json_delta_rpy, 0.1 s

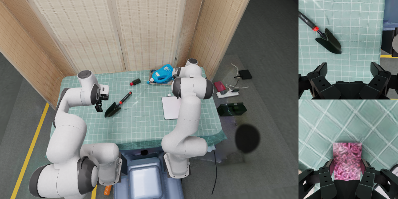R 615 -436 30, 2 0 -100, -81 -59 -1, 52. L 329 248 299, -2 1 -100, -100 1 2, 85. Camera -192 -47 1241, 49 -3 -87, -9 -100 -1

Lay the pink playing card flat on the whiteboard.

{"right": {"position": {"x": 0.0, "y": -0.1, "z": 1.1}, "grip": 0.45}}
